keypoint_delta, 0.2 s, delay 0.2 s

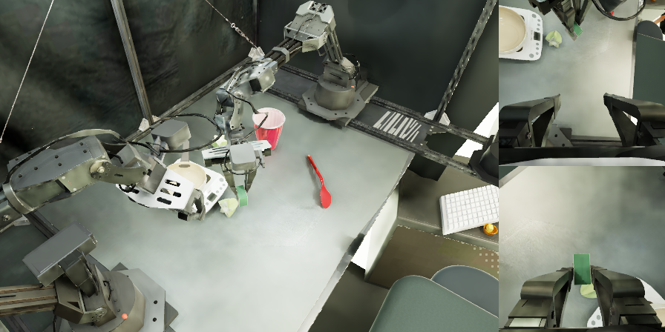R -21 624 527, 9 92 -39, -97 -1 -25, 19. L -116 510 381, 41 86 29, 84 -24 -48, 54. Camera 751, 0 72 69, 100 0 0

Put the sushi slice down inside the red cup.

R510487545481506511511506519
